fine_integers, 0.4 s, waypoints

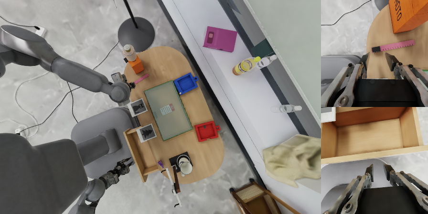R 74 -184 -33, 43 -1 -91, 0 -100 1, 31. L 284 322 63, 2 37 -93, 100 -2 1, 46. Camera 411 54 841, 2 6 -100, 93 -37 0
7372,-18383,-3261,30590,88,6829,3112,28357,32230,6266,-20379,-19983,-4107,4580

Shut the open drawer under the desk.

7999,-18395,-3922,30574,64,6863,3208,28363,32220,6247,-20376,-19997,-4099,4606
